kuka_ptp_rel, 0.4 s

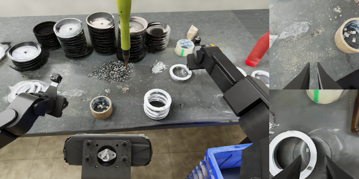R joints -60 31 56 -53 -60 -6 56, 668 -288 62, 52 9 -85, 17 -99 0, 39. L joints 30 -56 -47 122 55 32 -59, 409 247 94, 58 -20 -79, -33 -94 0, 12. Camera 22 -28 665, 63 1 -78, 3 -100 0

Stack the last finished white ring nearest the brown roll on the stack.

R: PTP_REL {A1 1.12, A2 -1.42, A3 -1.90, A4 1.23, A5 2.03, A6 0.50, A7 -0.21}
R: GRIP(39.8)
L: GRIP(12.4)
